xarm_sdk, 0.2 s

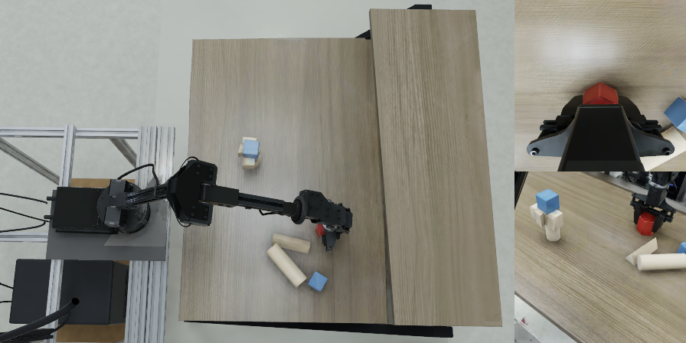R 418 -23 26, 1 -1 -100, 2 -100 1, 40. Camera 283 -190 1198, -1 24 -97, 100 4 0
arm.set_servo_cartesian([418.0, -22.5, 26.2, 179.5, -0.5, 1.3])
arm.set_gripper_position(602)

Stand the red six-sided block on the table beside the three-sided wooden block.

arm.set_servo_cartesian([417.9, -23.5, 25.1, 179.5, -0.3, 0.8])
arm.set_gripper_position(850)
